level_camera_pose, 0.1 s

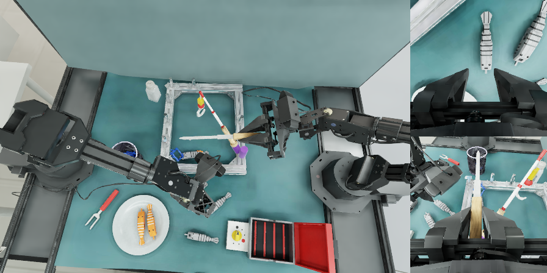R 106 592 232, -91 41 -5, -6 -1 100, 15. L -41 742 77, -3 100 0, 83 2 -56, 39. Camera 802, 1 93 36, 100 -1 0
R527648308409541495494499600015 L490686269497600500583502444039

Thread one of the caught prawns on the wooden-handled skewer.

R526648308409541495494499600000 L492685269499600500585501447040
